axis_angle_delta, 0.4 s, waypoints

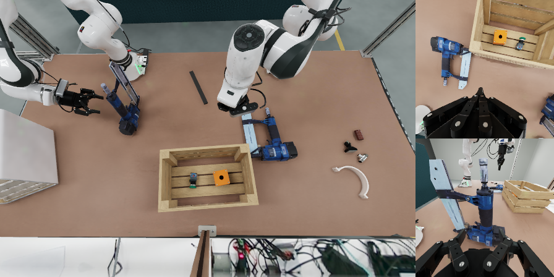R 364 -544 194, -2 88 -47, 100 6 7, 86. L 479 117 315, -1 0 -100, 27 -96 0, 0. Camera 824 27 937, -34 -2 -94, 0 100 -2

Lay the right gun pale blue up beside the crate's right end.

right position: 0.9 1.6 -0.5; rotation: 1.00 -0.07 0.04 11.1; gripper: 8.6
left position: 0.0 0.0 0.0; gripper: 0.0
